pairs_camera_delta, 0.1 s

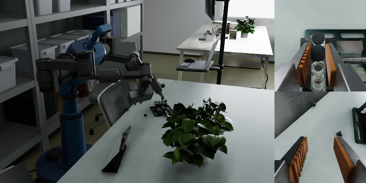R 2 66 1783, -14 41 90, 95 -21 24, 28. L 165 33 1999, 52 76 39, 18 34 -92, 16. Camera 805, 0 -94 -34

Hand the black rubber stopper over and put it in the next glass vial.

R: position x=+0 y=+0 z=+0 | L: position x=+0 y=+2 z=+1 rotation rx=-0.1 ry=+0.0 rz=+0.0 grip=-3
